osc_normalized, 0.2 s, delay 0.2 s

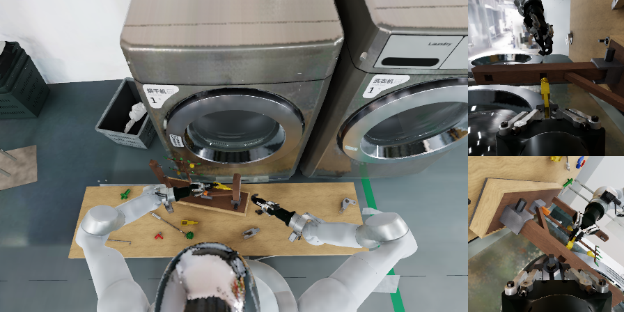R 454 -119 299, 57 80 -16, -44 47 77, 25. L 521 55 316, 22 -97 -4, -1 3 -100, 6. Camera 41 -41 1491, 47 1 -88, -3 -100 -2

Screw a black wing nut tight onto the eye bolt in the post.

[0.042, 0.036, 0.037, 0.151, -0.128, 0.076, 1.00, 0.000, 0.000, 0.000, 0.000, 0.000, 0.000, 1.00]
